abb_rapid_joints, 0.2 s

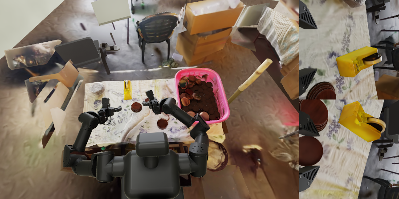R joints -47 -26 51 -97 -84 52 -48, 568 -4 83, 61 26 -74, 40 -92 1, 63. L joints -14 52 -5 -117 79 66 29, 521 271 103, 65 -16 -74, -24 -97 1, 82. Camera -116 12 1350, 48 -2 -88, -5 -100 0
T_ROB_R: MoveAbsJ [-47.2,-25.7,51.4,-96.7,-84.1,51.6,-48.2], vmax, fine, tool0;
T_ROB_R: g_MoveTo 63.4;
T_ROB_L: MoveAbsJ [-13.5,51.6,-4.5,-117.4,79.3,65.7,28.8], vmax, fine, tool0;
T_ROB_L: g_MoveTo 81.6;

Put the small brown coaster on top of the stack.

T_ROB_R: MoveAbsJ [-46.1,-23.7,53.3,-101.3,-85.3,52.8,-50.4], vmax, fine, tool0;
T_ROB_R: g_MoveTo 22.9;
T_ROB_L: g_MoveTo 82.2;
